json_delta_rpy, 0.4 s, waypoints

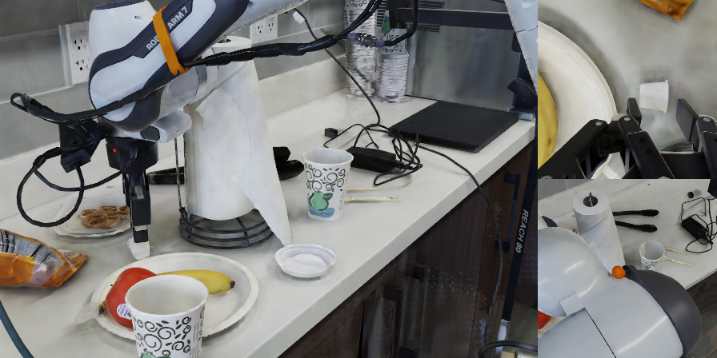R 645 -153 53, 6 -8 -100, 62 -78 10, 42. Camera 113 639 499, 35 -87 -36, -93 -37 0

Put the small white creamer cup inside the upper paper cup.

{"arm": {"position": {"x": 1.9, "y": -5.0, "z": -26.5}, "rotation": {"roll": 0.1, "pitch": -0.1, "yaw": -0.1}}}
